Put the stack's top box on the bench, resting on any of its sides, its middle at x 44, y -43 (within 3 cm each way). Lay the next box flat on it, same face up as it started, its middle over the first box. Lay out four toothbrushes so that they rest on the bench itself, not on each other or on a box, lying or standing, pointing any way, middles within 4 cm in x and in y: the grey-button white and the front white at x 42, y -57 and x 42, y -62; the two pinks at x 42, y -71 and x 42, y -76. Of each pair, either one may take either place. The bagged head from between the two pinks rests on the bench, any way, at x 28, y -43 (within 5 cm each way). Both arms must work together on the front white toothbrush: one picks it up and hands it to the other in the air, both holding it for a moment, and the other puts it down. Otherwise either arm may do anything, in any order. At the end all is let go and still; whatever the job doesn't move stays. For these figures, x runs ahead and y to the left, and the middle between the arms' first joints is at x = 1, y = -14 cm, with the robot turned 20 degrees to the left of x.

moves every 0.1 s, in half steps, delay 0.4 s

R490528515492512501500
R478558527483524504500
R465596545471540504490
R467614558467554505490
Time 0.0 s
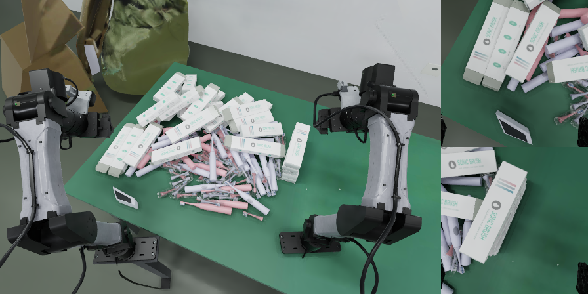C556 R585646365498589547600499505094 L407645359499588547600500504094

R471620562465564503489
R473622561467570501494
R483606544480556499500
R492592525490540497500
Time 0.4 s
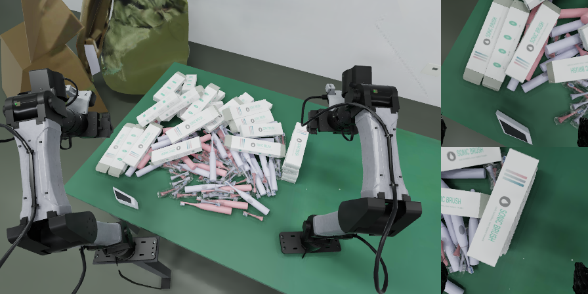C556 R579656368499593536600502498087 L407645359499588547600500504094

R503552510499524496500
R505520509505514495500
R505502509505508495500
R506504501501506494500
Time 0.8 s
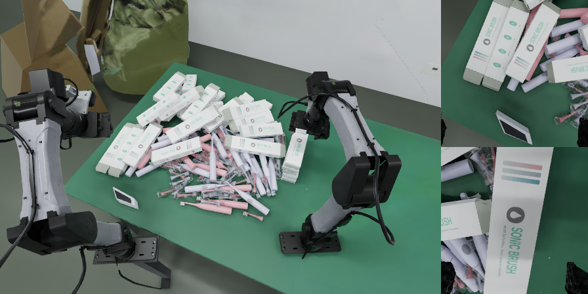C556 R573676376504599517596501472079 L407645359499588547600500504094

R505502497499504496500
R505502495497504495500
R503502494
R503504494
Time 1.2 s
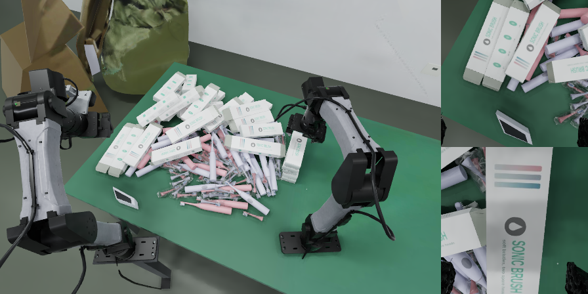C556 R573681378505598518594502465079 L407645359499588547600500504094

R501504494
R501504494
R501504496
R501502496
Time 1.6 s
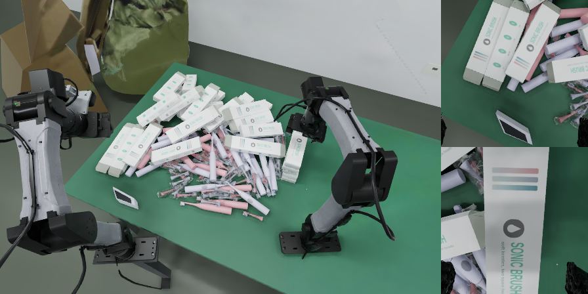C556 R573681378507598518593500464079 L407645359499588547600500504094

R502524502
R503542505
R505560507
R504560517
R503550523508500501500
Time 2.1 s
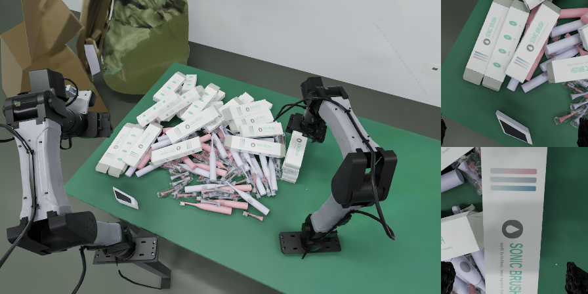C556 R574681378507598518593500463079 L407645359499588547600500504094

R502542525510498501500
R503524523510498501500
R503510521510498501500
R501500518510500501500
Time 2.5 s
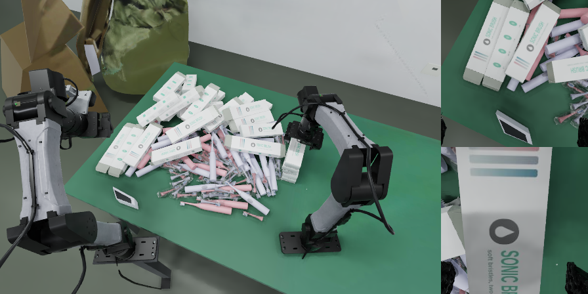C556 R574690376508599512593497463079 L407645359499588547600500504094

R502498514508498501500
R503498510
R503496510
R501496508
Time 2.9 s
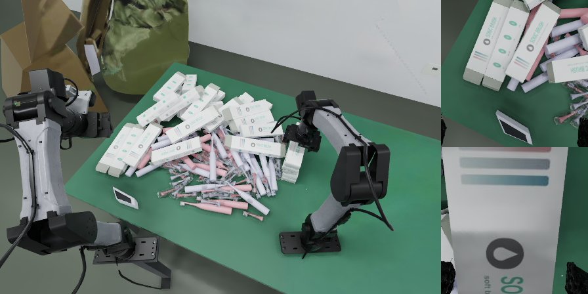C556 R574695377508599514593498463079 L407645359499588547600500504094

R501496504
hold
hold
hold
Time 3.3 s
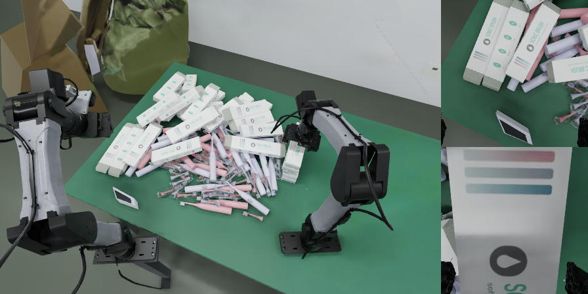C556 R574695378508598516593499463079 L407645359499588547600500504094

hold
hold
hold
hold
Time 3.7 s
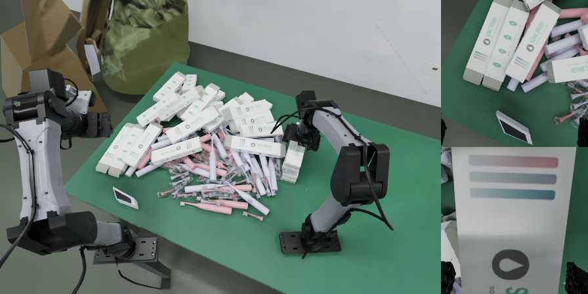C556 R574695379508598517594499465079 L407645359499588547600500504094

hold
hold
hold
R498498500500502502460
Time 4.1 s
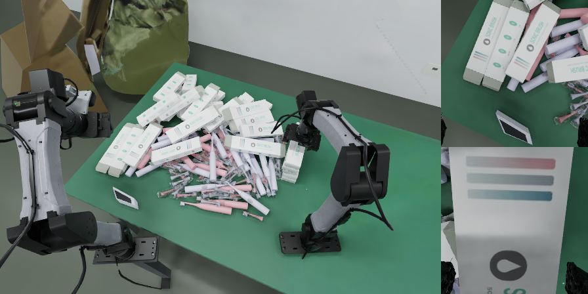C556 R574695379508598517593499464079 L407645359499588547600500504094

R498498500500502502460
R498498500500502502460
R498498500500500500460
R498498500500500500460
R500498500500500500460
R502478498
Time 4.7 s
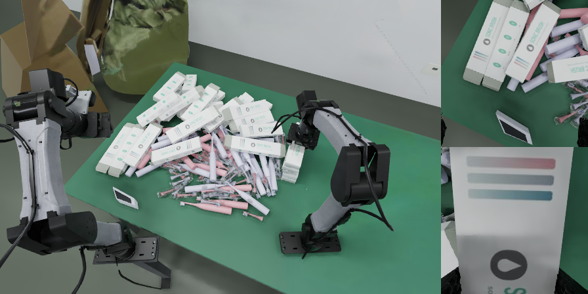C556 R574695379507598517593499464054 L407645359499588547600500504094

R506458499
R550452491
R592452481
R628476466
R633498461498494498490
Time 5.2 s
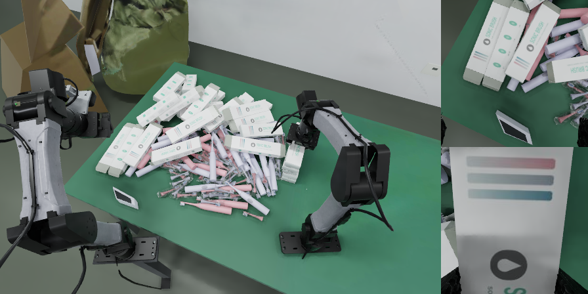C556 R574695379507598517593499464054 L407645359499588547600500504094

R596550468496488499490
R558592478496484499490
R521618497500482500490
R505620519506484499490
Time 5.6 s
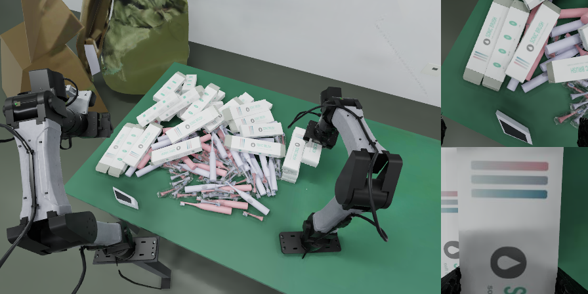C556 R591689376509598519591500458054 L407645359499588547600500504094

R506612531510490497490
R509610534510494497490
R509588534508496497490
R508568531508496497490
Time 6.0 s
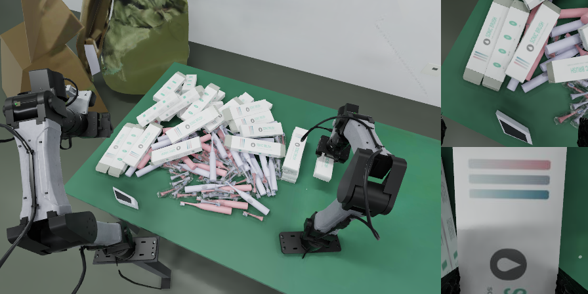C556 R600702368507599513592499461054 L407645359499588547600500504094

R508540529508496497490
R505526521506496499490
R502520514
R501520508
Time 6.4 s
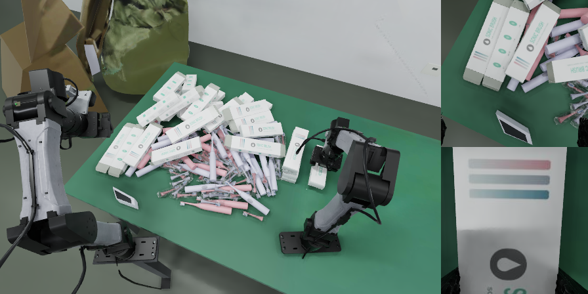C556 R600717368507599514593499462054 L407645359499588547600500504094

R499520504
R498522502
R498518500
R498512500
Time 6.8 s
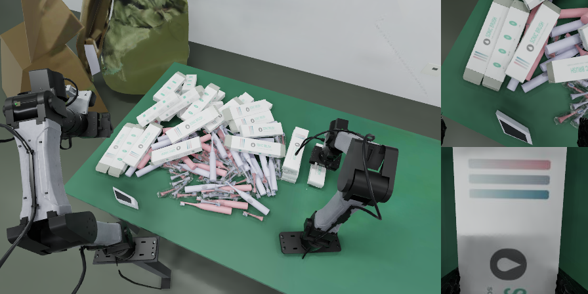C556 R601719371508598518593499463054 L407645359499588547600500504094

R498510498
R497510495
R497508493
R497508493
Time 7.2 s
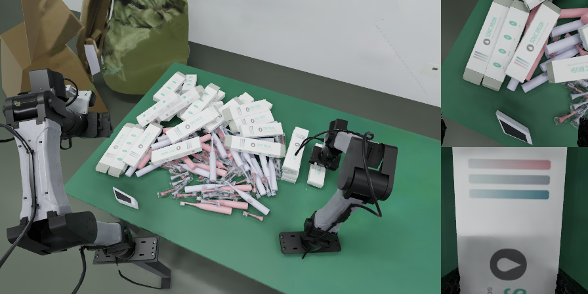C556 R601720372508598518593499464054 L407645359499588547600500504094

R497508493
R497508493
R497508493
R497508493
R497508493
R497508493496500501523
R497508493496500501523
R497506493496500501520
R500492500
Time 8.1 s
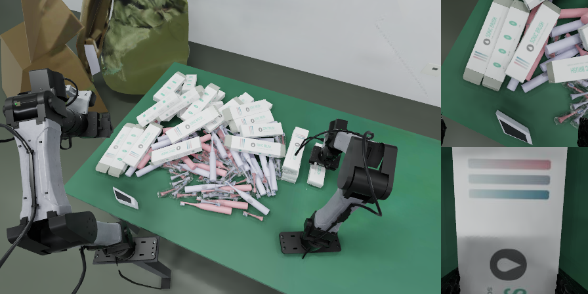C556 R602721372508598519593499464054 L407645359499588547600500504094

R501484506
R501484506
R503484507
R501446506
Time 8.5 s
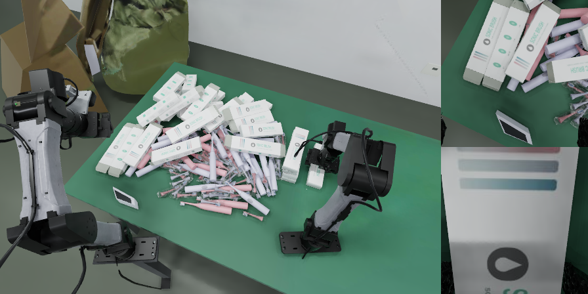C556 R601724371506599515593499464076 L407645359499588547600500504094

R499408508507500497500
R499358508507500497500
R495334503
R468342495
R441362487490502503500
R403414486485502504500
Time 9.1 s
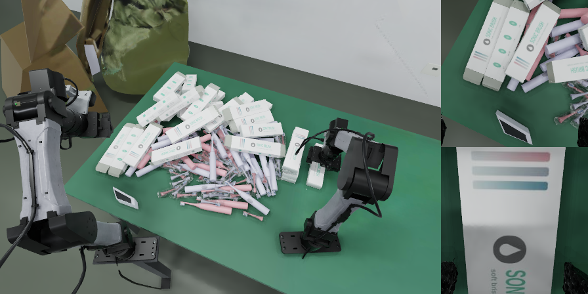C556 R601716372507598518593500464076 L407645359499588547600500504094

R386450489486506502500
R382484493486510500500
R386492505490512497500
R434498509495516495500
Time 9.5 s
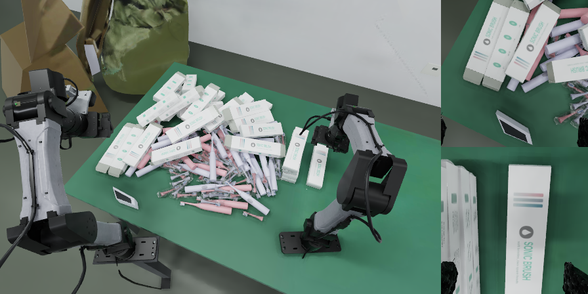C556 R596691377507597524594502467076 L407645359499588547600500504094

R477504507495516495500
R508506501495516493500
R516502502495514493500
R514502504497510493500
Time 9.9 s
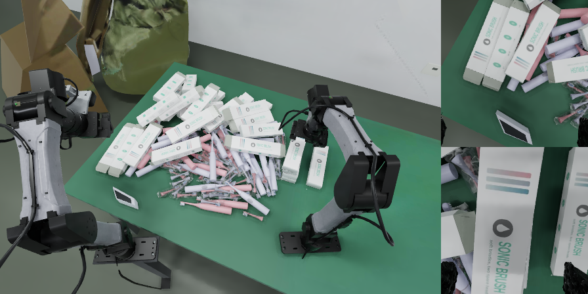C556 R574686378503598521596503471076 L407645359499588547600500504094

R514502504497508493500
R512502504497506493500
R508500501499504496500
R506500501
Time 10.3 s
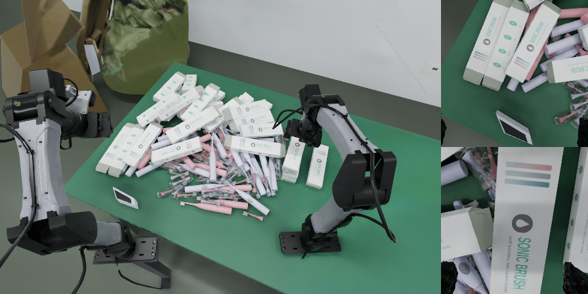C556 R572687377504598519595503467076 L407645359499588547600500504094

hold
hold
hold
hold
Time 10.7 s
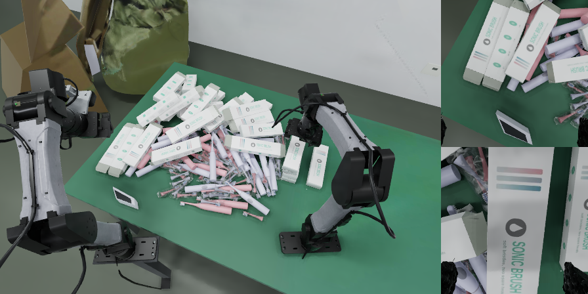C556 R573687378507598518594500465076 L407645359499588547600500504094

R502520502500502500500
R505542507500504500500
R505560507
R507576507500506500500
R504570511
R502558512
R500538514506502501500
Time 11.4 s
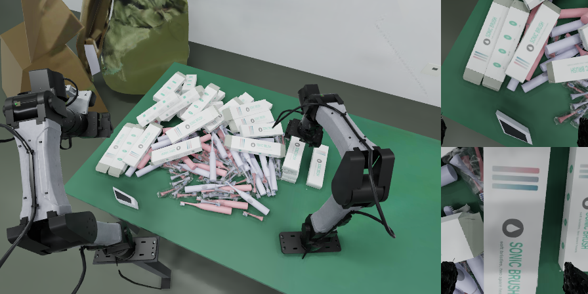C556 R574689378507598517593499464076 L407645359499588547600500504094

R500524512
R499516510
R499514506
R499514504
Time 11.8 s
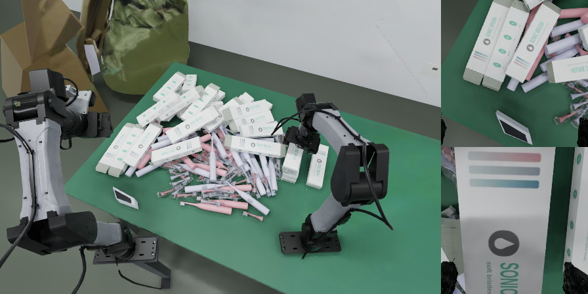C556 R574698377508599515592498462076 L407645359499588547600500504094

R500516502
R500514500
R500510500
hold
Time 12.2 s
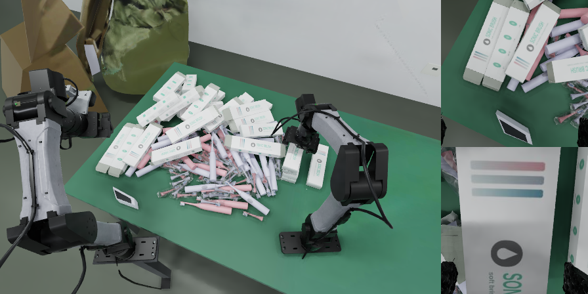C556 R574699378508598516592499461076 L407645359499588547600500504094

hold
hold
hold
hold
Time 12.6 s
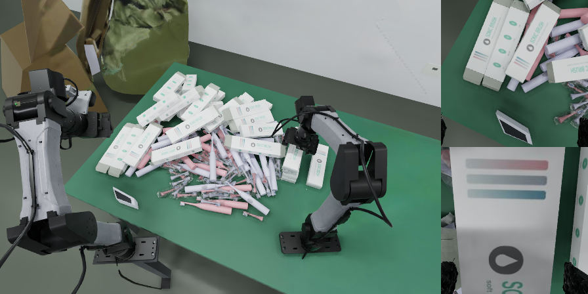C556 R574700378508598516592499461076 L407645359499588547600500504094

R498500498500500500460
R498500498500500500460
R498500498500500500460
R500500498500500500460
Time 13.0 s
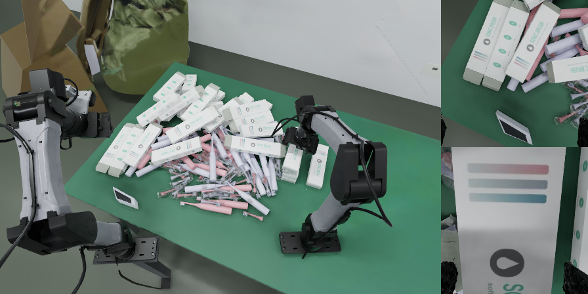C556 R574700379508598517592499461076 L407645359499588547600500504094

R500500498500500500460
R498500498500498500460
R503480496
R505462497
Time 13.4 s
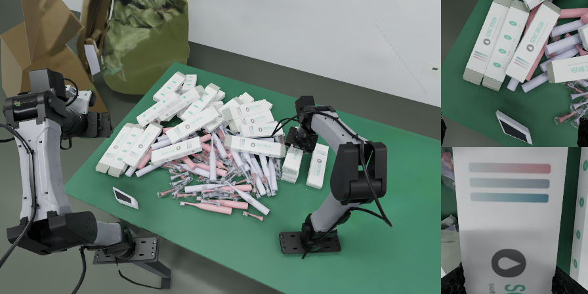C556 R574701379508598517592500461054 L407645359499588547600500504094

R544454488
R584448482
R617456477504494501490
R623464474506488501490
R594502477506480501490
R565542481506478503490
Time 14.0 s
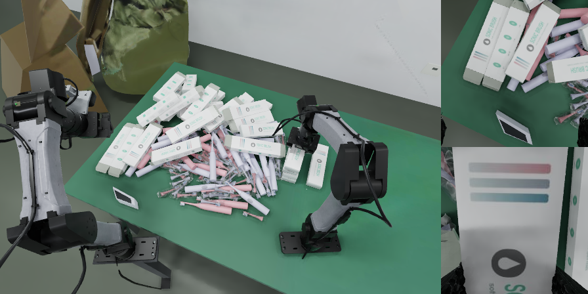C556 R578700378508599515591498459054 L407645359499588547600500504094

R525566494506476503490
R506564517512478504490
R497550532516484502490
R499542534514488502490
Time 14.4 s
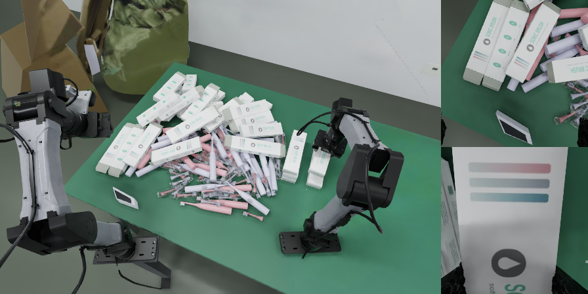C556 R600700371510599512589496455054 L407645359499588547600500504094

R499520532514492502490
R500504530512492502490
R497502524510492501490
R495500518508492503490
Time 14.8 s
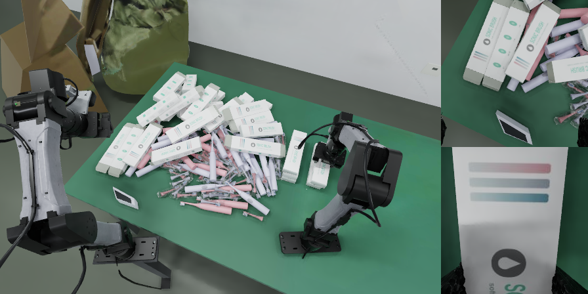C556 R602712368508599511592497461054 L407645359499588547600500504094

R494498515506494503490
R494498513506494503490
R494498511504494503490
R496498512504496503490
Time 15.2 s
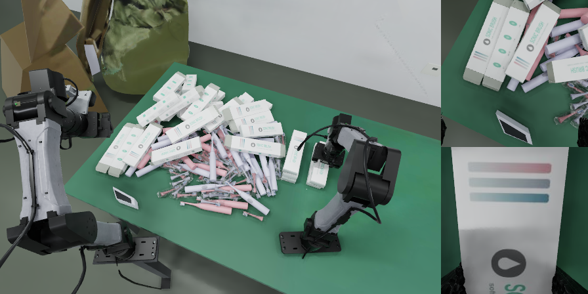C556 R602714370509598515592497461054 L407645359499588547600500504094

R499498510
R499498508
R499498508
R501498508
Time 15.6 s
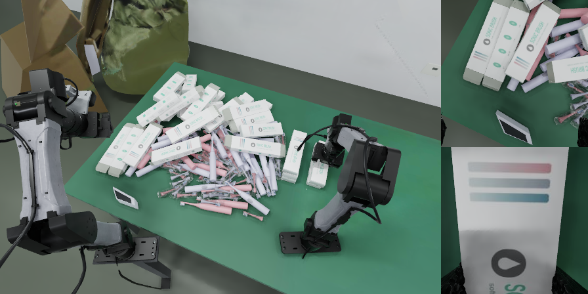C556 R602714371508598516593498463054 L407645359499588547600500504094

R501496508
R501496506
R501496506
R501496506
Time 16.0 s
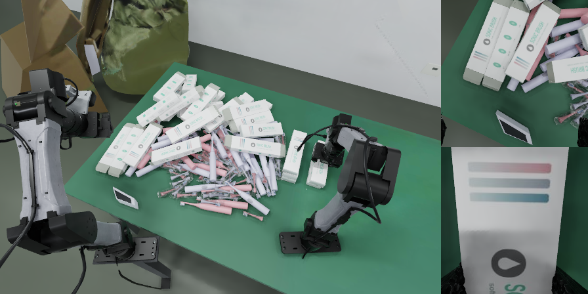C556 R602714371507598516594499465054 L407645359499588547600500504094

R501496506
R501496506
R501496506
R501496506
R501496504
R502496502
R502498502
R502498502
R502498502
R502498502
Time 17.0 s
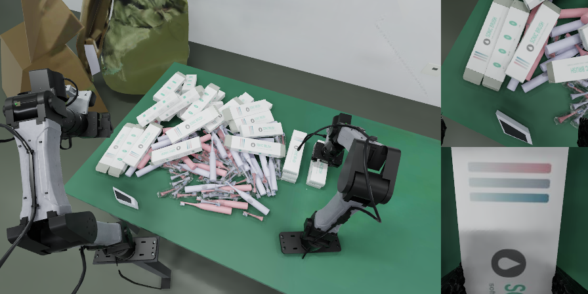C556 R602714372507598516593499465054 L407645359499588547600500504094

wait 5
R502498502502500498523
R502498502502500498523
R502498500500500500520
R496502487
R495502481492498501500
R495504481492498503500
R487470476493484503500
